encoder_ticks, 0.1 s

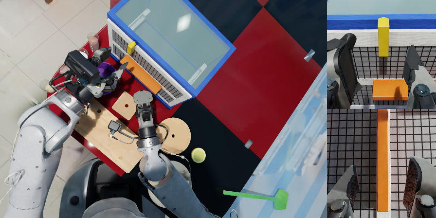R joints -96 -71 53 -109 -175 5 31, 418 -77 170, 99 17 0, 0 -1 100, 45. L joints 80 -89 -74 -111 78 -24 -22, 488 0 302, 74 -67 0, -67 -74 0, 42. Camera 297 3 846, 10 -22 -97, -2 -97 22
952,1242,2651,810,59,2101,2402,45,2960,1036,1209,788,2940,1777,1797,42

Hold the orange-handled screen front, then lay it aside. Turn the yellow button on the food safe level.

959,1248,2645,812,63,2102,2406,44,2960,1036,1209,788,2940,1777,1796,41
